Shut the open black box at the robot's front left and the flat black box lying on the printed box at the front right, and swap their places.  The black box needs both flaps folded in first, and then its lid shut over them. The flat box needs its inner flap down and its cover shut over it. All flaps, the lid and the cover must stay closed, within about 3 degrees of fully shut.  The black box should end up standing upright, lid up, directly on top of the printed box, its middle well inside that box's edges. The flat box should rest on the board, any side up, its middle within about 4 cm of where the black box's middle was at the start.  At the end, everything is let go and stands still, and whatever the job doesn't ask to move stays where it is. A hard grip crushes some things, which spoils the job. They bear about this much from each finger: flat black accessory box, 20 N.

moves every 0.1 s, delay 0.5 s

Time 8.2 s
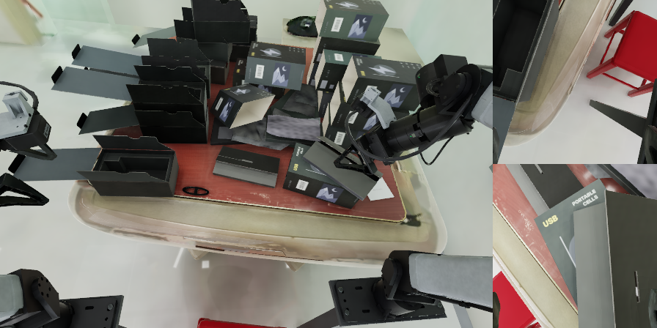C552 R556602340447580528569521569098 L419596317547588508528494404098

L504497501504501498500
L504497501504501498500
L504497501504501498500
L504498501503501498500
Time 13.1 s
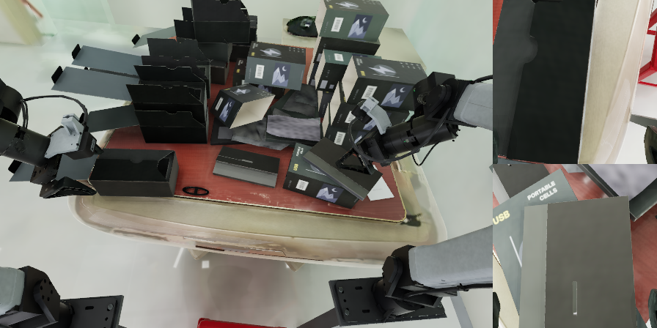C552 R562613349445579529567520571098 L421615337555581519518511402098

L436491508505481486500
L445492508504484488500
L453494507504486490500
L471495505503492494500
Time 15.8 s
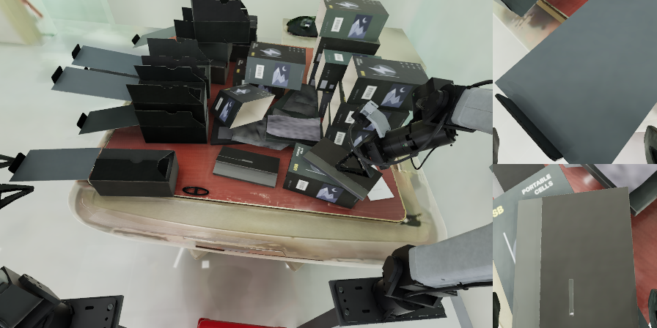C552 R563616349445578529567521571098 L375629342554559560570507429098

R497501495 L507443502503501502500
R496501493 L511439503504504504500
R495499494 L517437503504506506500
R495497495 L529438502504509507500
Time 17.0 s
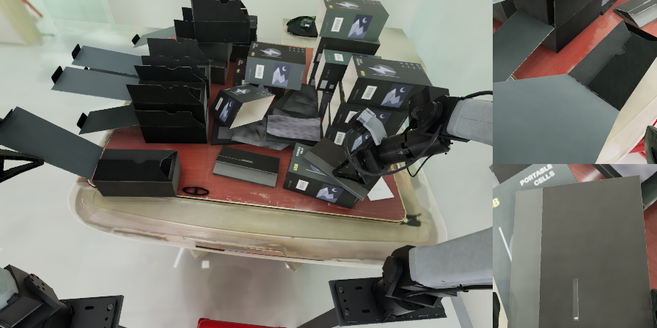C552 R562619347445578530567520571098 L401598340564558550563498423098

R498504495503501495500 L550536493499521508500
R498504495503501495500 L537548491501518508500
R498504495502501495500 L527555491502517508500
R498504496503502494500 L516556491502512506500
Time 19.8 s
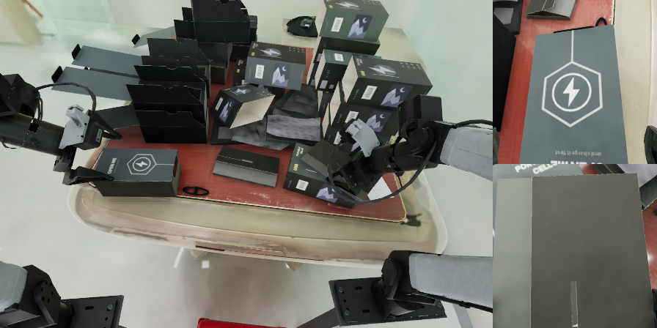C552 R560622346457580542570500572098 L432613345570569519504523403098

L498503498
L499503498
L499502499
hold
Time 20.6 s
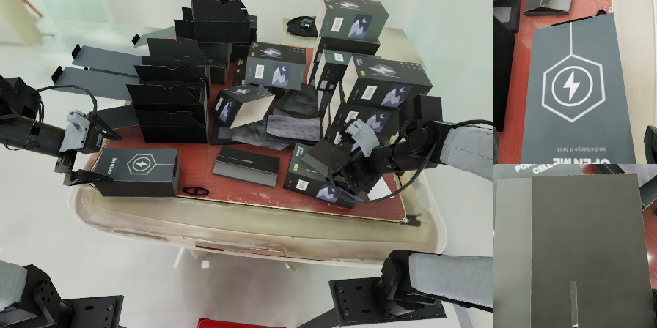C552 R560622346457580542570500572098 L432614345569569520501527404098

L500504499498500499500
L500509499497500498500
L501514498495500497500
L501518498494500496500
L502512498495500496500
L502506499497500497500
L502501503
L502501506
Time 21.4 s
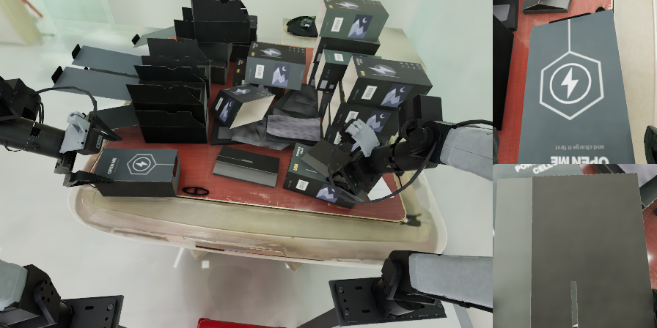C552 R560622346457580542570500572098 L431616345569569519501526403098

R500500500499500500494 L502501509
R500500500499500500494 L502499512
L501496515
L501494517
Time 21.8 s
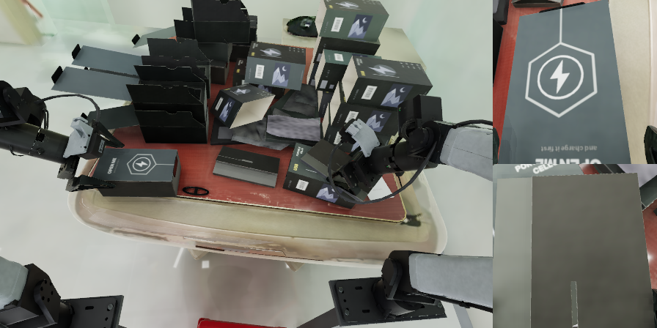C552 R560622346457580542570500572098 L431619344570569517501522402098

R501494501502500500500 L502494514
R501488501505500500500 L502495511
R500475501511500499500 L502499509499499498500
R498464501516500498500 L502503510498499497500
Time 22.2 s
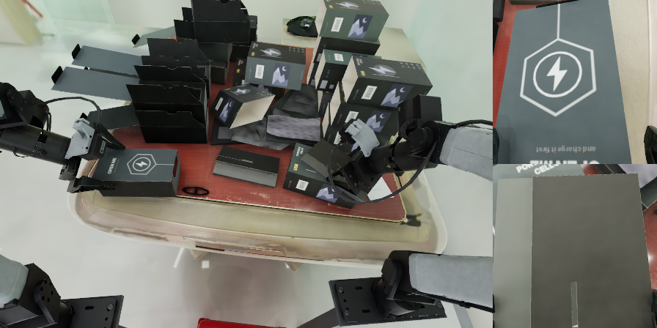C552 R560622346457580542570500572096 L431621345571569515501520402098

R482466502512497499500 L503506510496499497500
R465474502506494500500 L503507510496499496500
R453483503498493501500 L503507509496499497500
R450482509496495502500 L503508509495499497500
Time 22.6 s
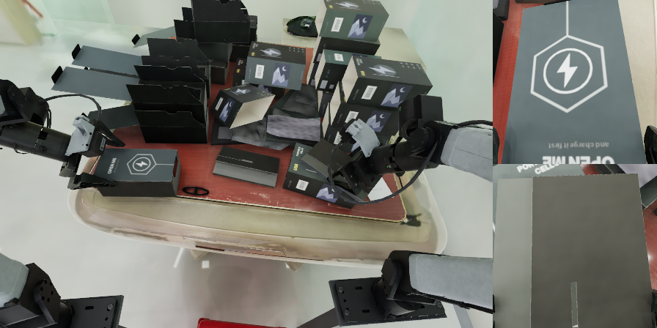C552 R560620346458579545570497571095 L431621346571569515501521402098

R449481512496496502500 L502505509489499499500
R448483512495497502500 L502504508484499500500
R447483512496497502500 L501502508488500501500
R446483511497497503500 L501500507493500501500
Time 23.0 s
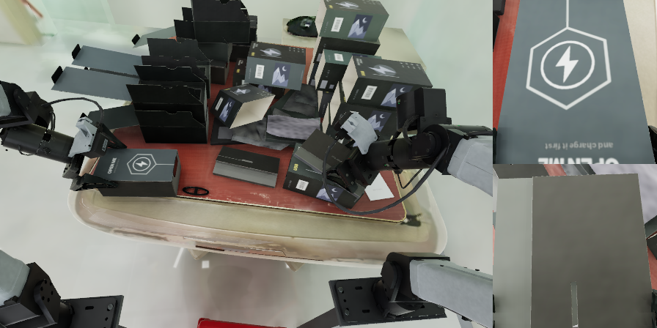C552 R550613344455576547562489578095 L431625347572568513502516401098

R445484509498496503500 L501499507497500501488
R444484509499495503500 L502498506498500501488
R442484508500495503500 L503498506499500500492
R442484508501495504500 L502498506499500500492
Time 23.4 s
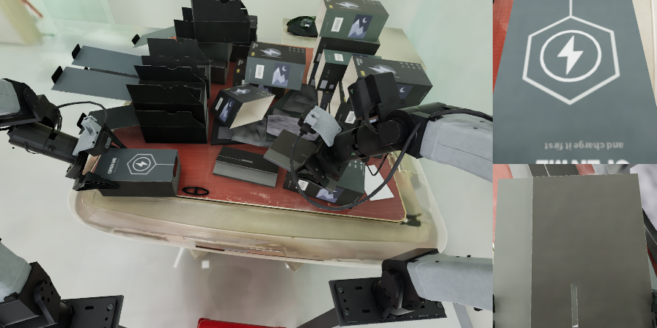C552 R534612345452580537554494584095 L430627348572569506503506400098

R441485507502495504500 L502491504499500500492
R440486507502494504500 L501484502
R439487506502494504500 L494471494500497499490
R439488506502494504500 L487460487502496499490
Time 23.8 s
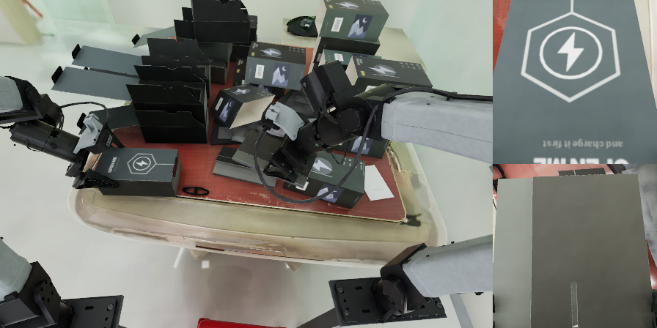C552 R517612345450582527546498589095 L430627348572570503502502400094

R439488506502494504500 L469458483505487499490
R438489506502493504500 L450460486510479501490
R439491505502493504500 L440469483509474500490
R439494504501492503500 L443477476505473498490
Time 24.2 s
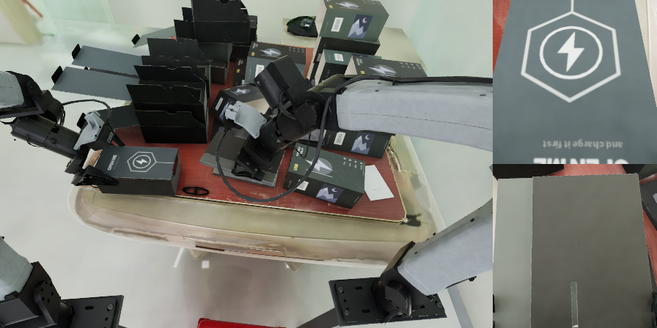C552 R496612344448583521535499594095 L430625347571570499502497400094

R440495503501492502500 L446481475504473498490
R439495503501492503500 L447480475505472498490
R445494503501492503500 L456481479505476499490
R451494503501493503500 L466483483505481498490
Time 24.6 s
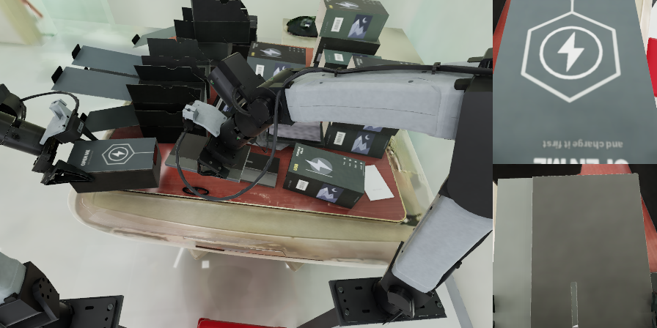C552 R477612344445582516525498597095 L415614342569571516524499403094

R468492503501495504500 L484486491504489498490
R481491503501497504500 L495487497505495499490
R490490502501498504500 L501487502506498500490
R491489503501498504500 L502487502506498500490
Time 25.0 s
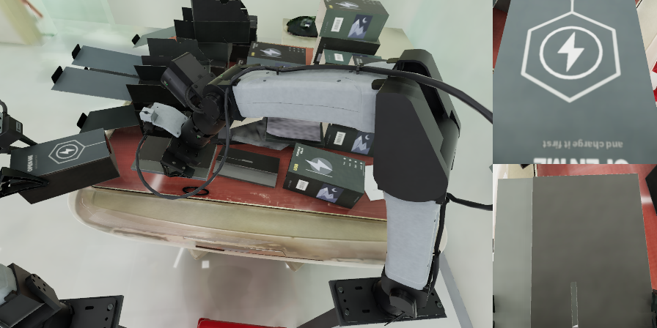C552 R459614344446583511517498599095 L393611335560571538554499416094

R491491502501498504500 L502487502506498500490
R491491502501498504500 L502487502506498500490
R493492501500498503500 L502490502505498500490
R494495501 L502494501503499499490
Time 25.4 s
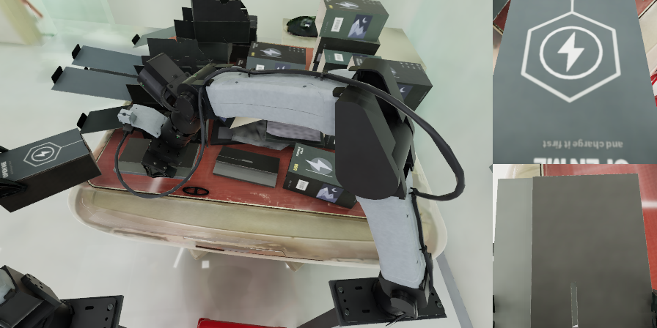C552 R453614344445583510514498599095 L389610332558570541560498420094

R497498500 L502498500
hold
hold
L501502499
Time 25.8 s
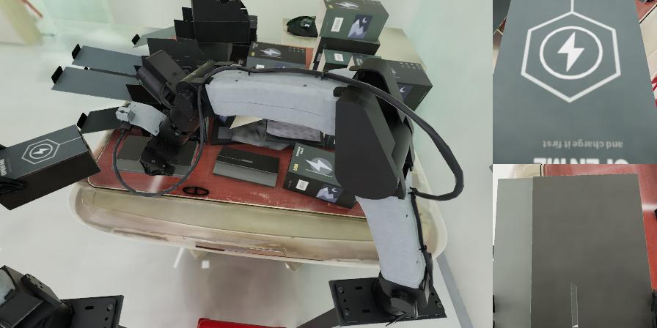C552 R452613345444582510514497599095 L389608332557569544561501421094

L501502499
L500502499
L500502499
L500502499
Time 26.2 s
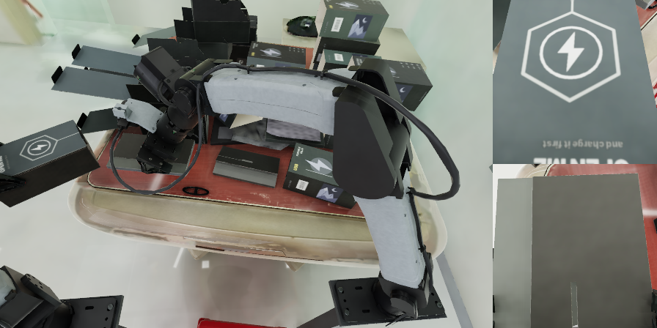C552 R451612345442581509512498599095 L389607333557568546562502421094

L501502499
L501502499
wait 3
R493509504
R485518507501501501500
R478529510
R474533512
R472532511
R472529510
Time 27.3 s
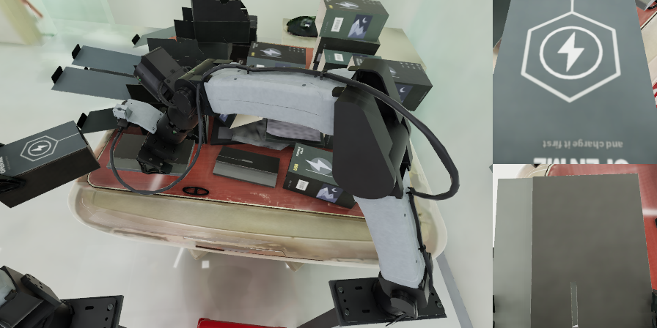C552 R451612345443581509512498599095 L389607332557568546562502421094

R478526507
R483524506502501502500
R489519503
R493515502
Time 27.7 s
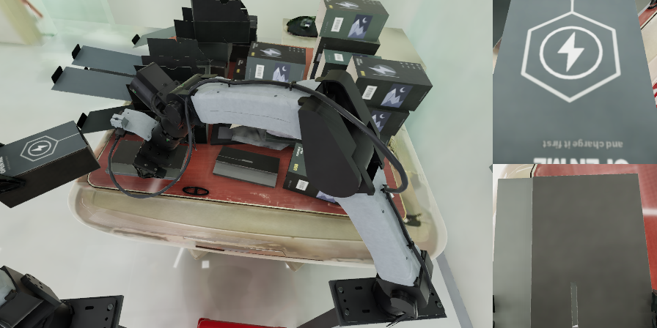C552 R445623348443582508512498599095 L389607332557568546562502421094

R495510501
R497510500
R499510498
R500511497
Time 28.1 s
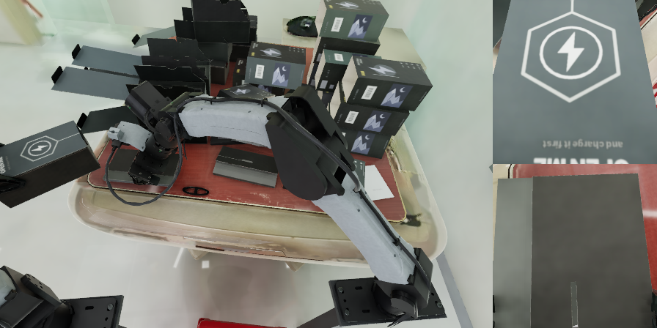C552 R439633351443581508511498599095 L389607332557568546562502421094

R501510497499502499504
R501509497
R502509497
R502510497
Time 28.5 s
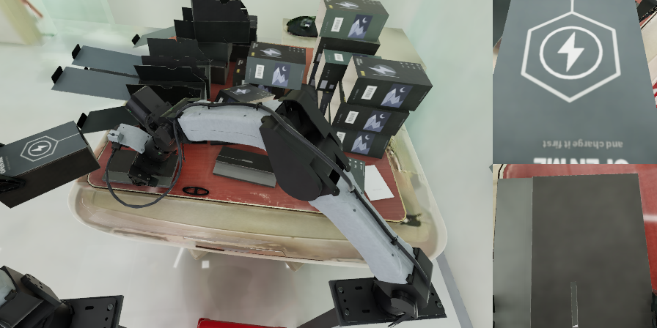C552 R437635352441580509511497599095 L389607332557568546562502421094

R503510496
R502507497
R502504499
R502504499
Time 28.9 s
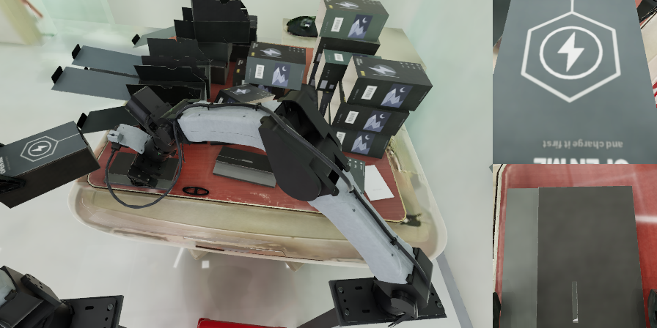C552 R436635352440579510511497599098 L389607332557568546562502421094

R502495499501500500500
R502487499501500502500
R503470499503500504500
R503453499504500506500
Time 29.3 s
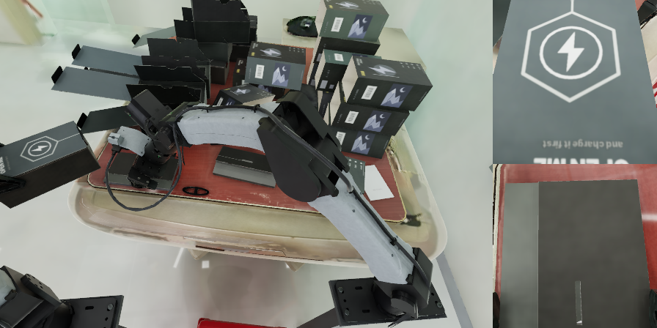C552 R436637351441580510513497599098 L389607332557568546562502421094

R514436494503500505500
R522419490503500505500
R534409488502500504500
R541409488502501503500
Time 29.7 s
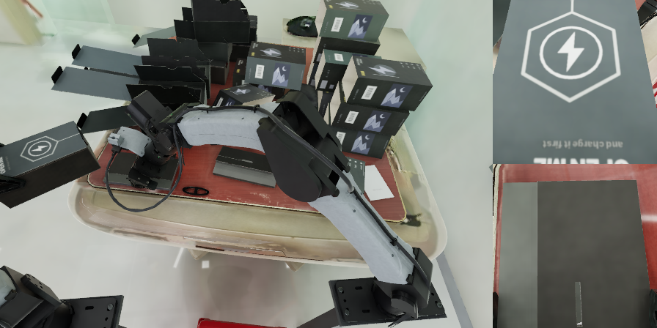C552 R436637351440579511513496599098 L389607332557568546562502421094

R552424492501503503500
R560439498501505503500
R569453505501508502500 L514499502500501500490
R571459508501509503500 L529497504500502500490
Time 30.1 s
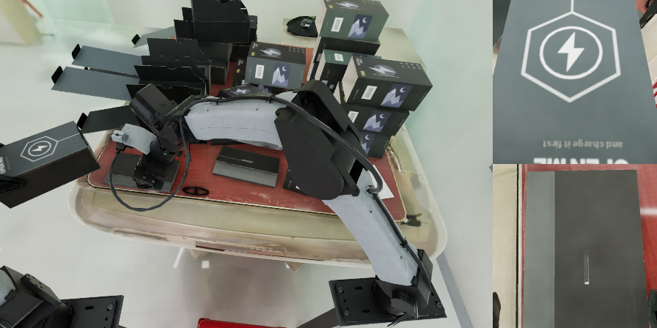C552 R444628347443582509513498599098 L389607332557568546562502421094

R571460507502509503500 L549493508501503501490
R571461506502508504500 L562486511502503502490
R570462505502508504500 L569483512501501500490
R569464504502507504500 L570484511499499498490
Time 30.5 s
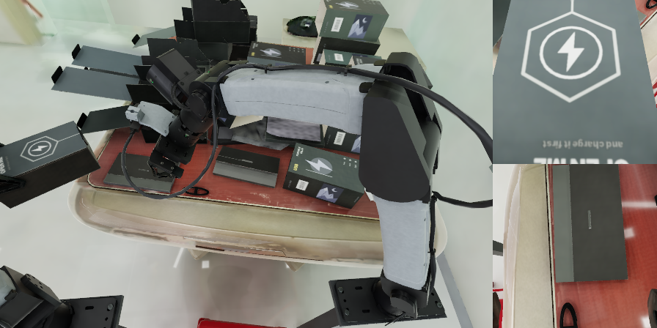C552 R464610343446583511518499598098 L390608332558568546562501421094

R568466503503506504500 L570485510498498496490
R568467503503505504500 L570487509496497495490
R568467502503505504500 L569489508494497495490
R567468502504505504500 L567491508493496496490
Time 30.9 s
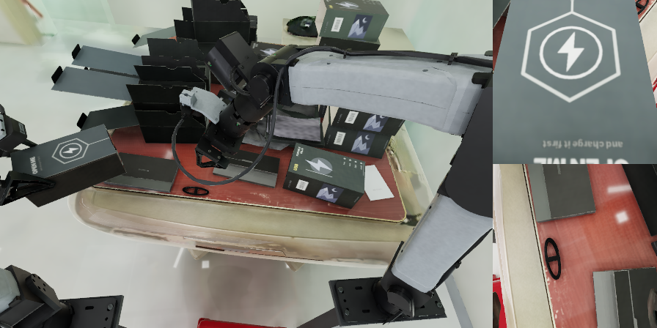C552 R485604345448584516530500595098 L406608334558570542554505416094

R566470501504505504500 L565492509494497497490
R566471501505505503500 L564492511494498498490
R566473501505507503500 L563492512495499499490
R565474501506508503500 L563492516496501500490
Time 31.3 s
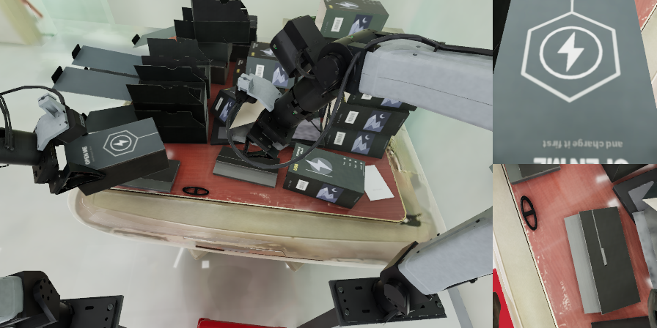C552 R510597346452585521543502590098 L431604338561569539546509412094

R565474501507509503500 L564487523499504500490
R565473502508510503500 L566481527502506499490
R565471504509511502500 L568480527504509498490
R565469506511512502500 L570481525504511498490
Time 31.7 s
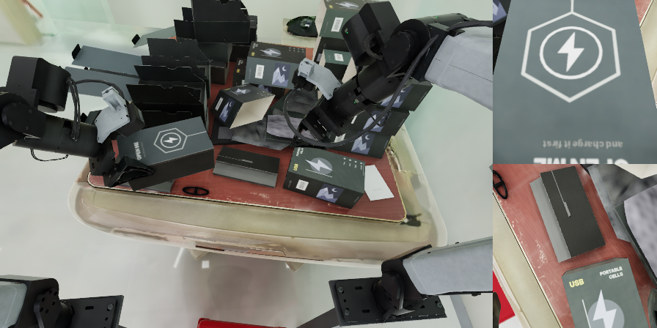C552 R535592348455586526556504583098 L456603339565569531539505408094

R564469508512513501500 L572481524505512497490
R565473508510514500500 L573480524505513497490
R555476507508511500500 L571482520505512497490
R546477506508509500500 L570483517504511497490
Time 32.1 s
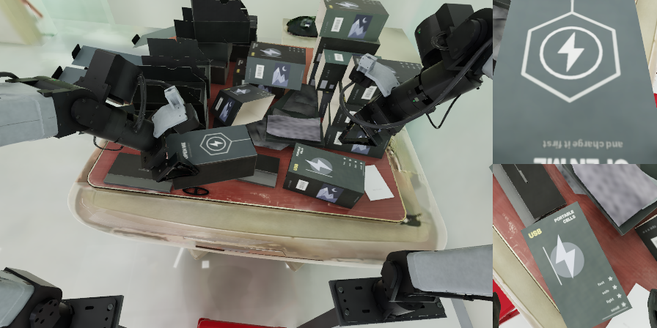C552 R560590348461586532571507570098 L478605342567572519528499404094

R525479504508503499500 L569486512504508497490
R509480503508499499500 L568488510504506496490
R500481502507497499500 L565490507504502496490
R500482502507497499500 L563492506503499497490
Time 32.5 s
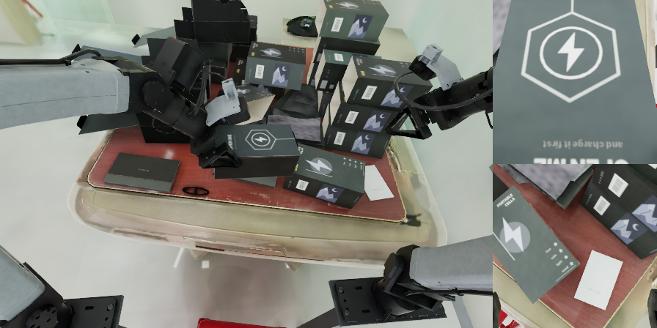C552 R583586349469585543585505552098 L501605347569572507512499401094

R500482502507498499500 L556493506503497498490
R500482502507498499500 L550492507503496498490
R499485502505498499500 L531489508503495498490
R499489500504499499500 L517486509503495498490
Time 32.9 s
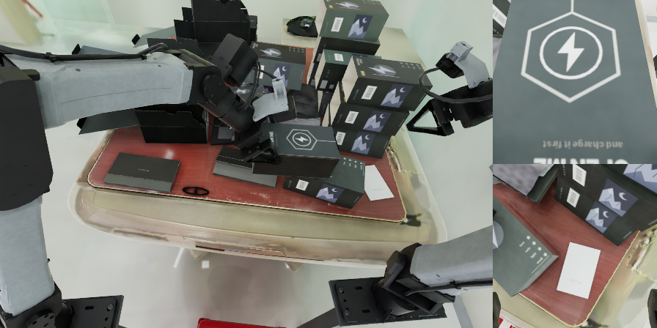C552 R592585350472585545589504546098 L523605349571571499499499400094

R499493500 L508484509504496497490
R500496499 L508482510504496497490
R500498499 L507483509504497497490
L507483509504497497490
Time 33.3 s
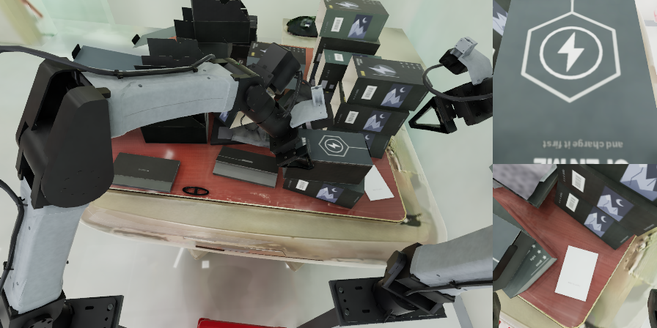C552 R592583351472583548588503547098 L540608348570571497497499400094

L506487507503498497490
L504492504502498498490
L503496502
L502497501
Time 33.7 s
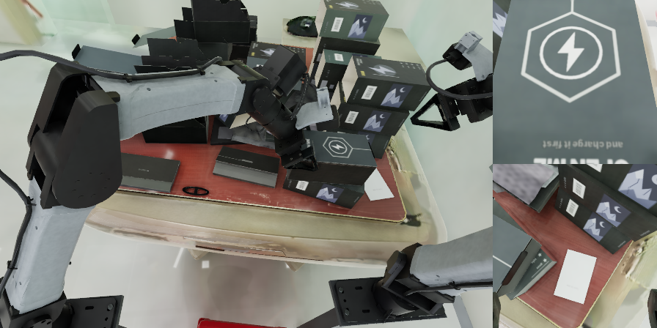C552 R592581351472582550588501548098 L541609349570572498499499400094

L501497500
L501497499
L502498499
L501498499
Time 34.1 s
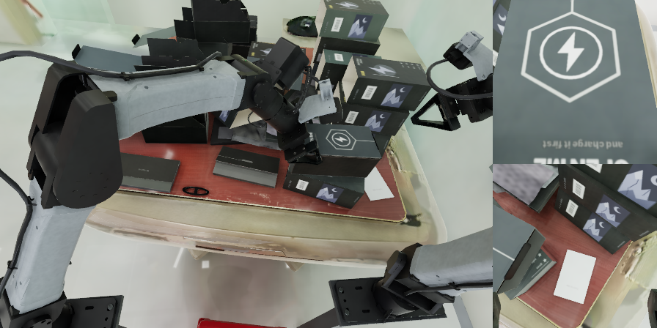C552 R592580350472582550588501548098 L543605351571570502501501400094

L501498499
hold
hold
hold
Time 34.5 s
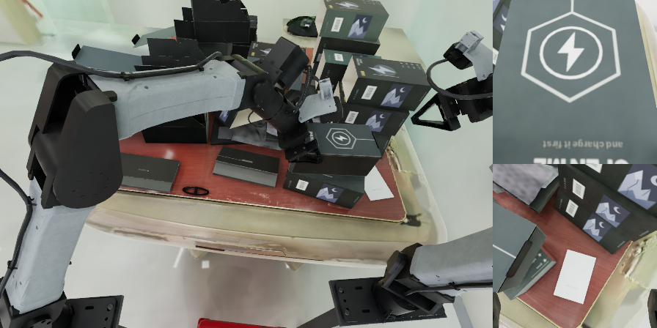C552 R592580350472582550588501548098 L543605351572570503502502400094

hold
L502505499
L504512498
L504517497
L501526496498500503490
L497533496496500504490
L494537496496500505490
L493535496495499505490
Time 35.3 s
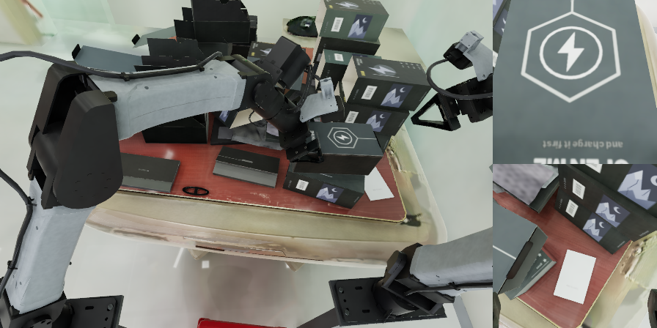C552 R592580350472582550588501548098 L544604351573569503501503400094

L493530496495499505490
L494525497496499505514
L494523497496500505505
L494523497496500504500
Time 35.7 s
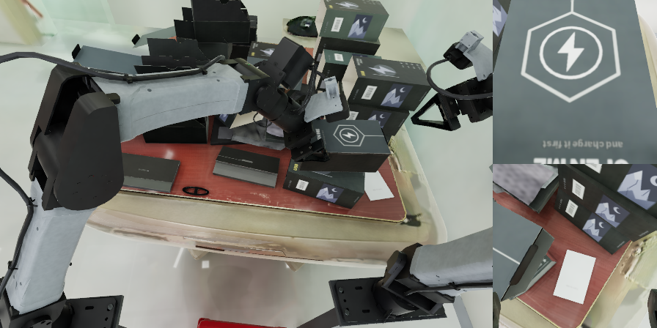C552 R592580351472582550588501548098 L546605351575566505501506400094

L494522497496500504500
L494522497496500504500
L495519497497500504500
L496516497497500503500
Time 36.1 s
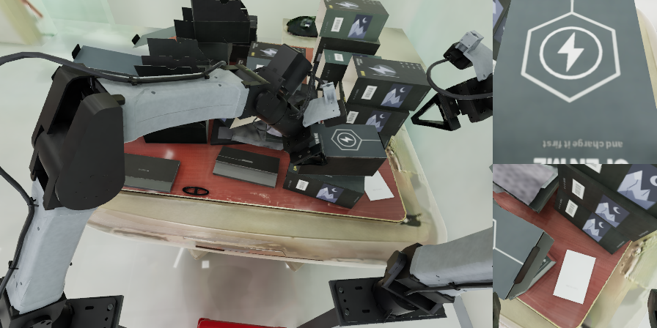C552 R592580351472582550588501548098 L546606351574567504501505400097

L497511498498500502500
L498497499500500500500
L499485499502500498500
L495473495503500496500
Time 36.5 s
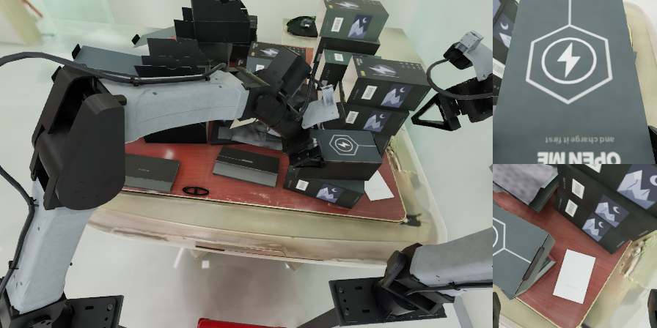C552 R592580350472582550588501548098 L546608351574567504501505400097

L490462491505500495500
L480449489506500493500
L474436491508500491500
L465437495507501493500
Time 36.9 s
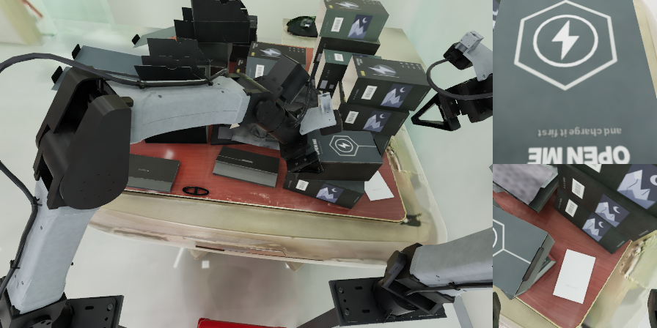C552 R592580350472582550588501548098 L545612350572569502501502400097

L456445502505501495500
L449456506503500497500
L448465507503501498500
L455469504503502498500
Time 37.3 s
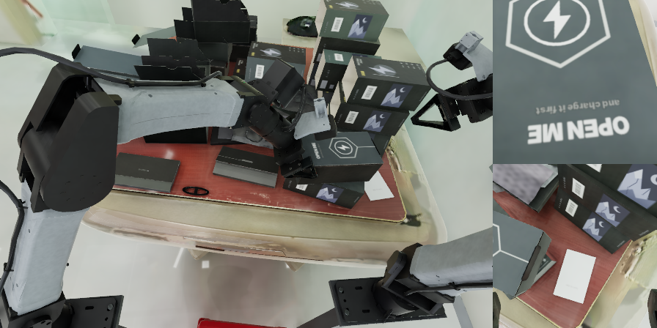C552 R592580350472582550588501548098 L540612346571571501501501400097

L462468502504503498500
L477469499506504497500
L490471498507504496500
L496474497507503496500
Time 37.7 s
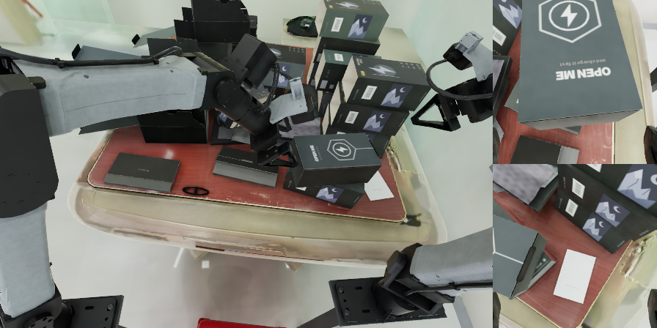C552 R592580350472582550588501548098 L526603347571570501503499400097

L497476497506502496500
L497476498506501496500
L497476498506501496500
L498478499505501496500
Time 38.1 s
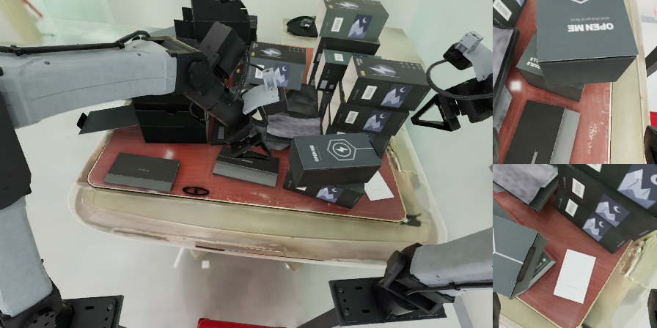C552 R592580350472582550588501548098 L515600348570572499502497400097

L499486500503501498500
L499496502
L499500503
L500500503
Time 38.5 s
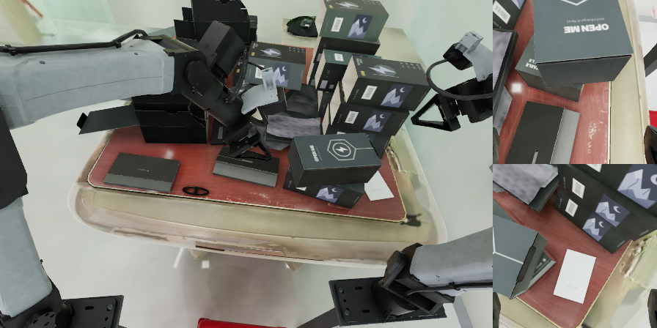C552 R592580350472582550588501548098 L515599348570571500501498400097

L501500502
hold
L501500502
L502499502
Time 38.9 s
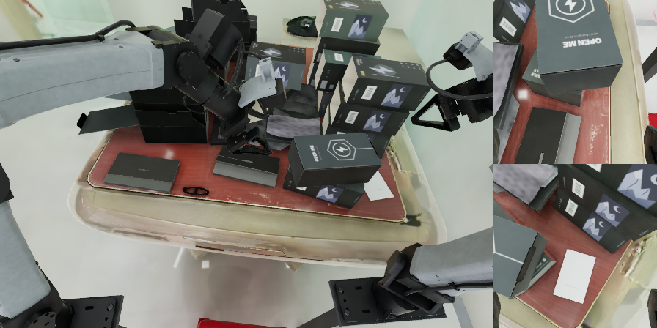C552 R592580350472582550588501548098 L514594347572569501500502400097

L501500502
L501502501
L501503501
L500503501
L500503500
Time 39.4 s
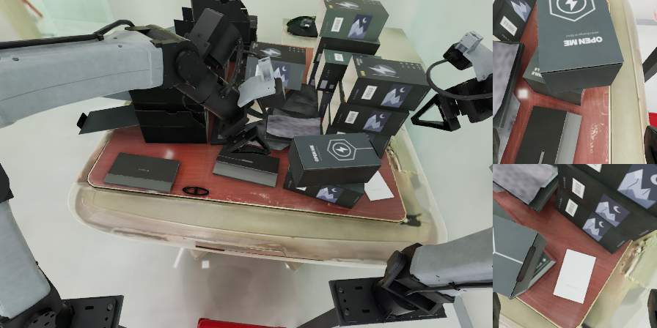C552 R592580350472582550588501548098 L514594347572569501500502400097

L500504500
L500504500
L500504500
L500503500
L500502500
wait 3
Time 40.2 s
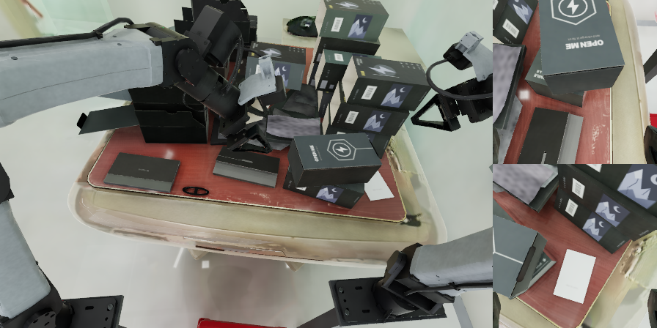C552 R592580350472582550588501548098 L514593348572569502500502400097

hold
hold
hold
hold
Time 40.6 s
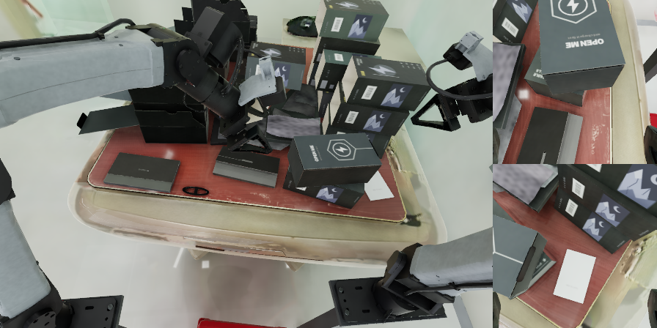C552 R592580350472582550588501548098 L514594348572569501500502400097

hold
hold
hold
hold
